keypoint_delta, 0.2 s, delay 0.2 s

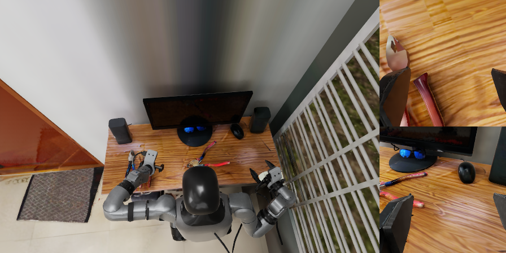R 309 947 289, -45 26 85, 89 2 46, 80. L -186 1033 332, 15 81 57, 96 1 -27, 78. Camera 1098, -1 89 46, 100 1 0

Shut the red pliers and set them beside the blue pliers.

R500500500 L543492523521514431540514493
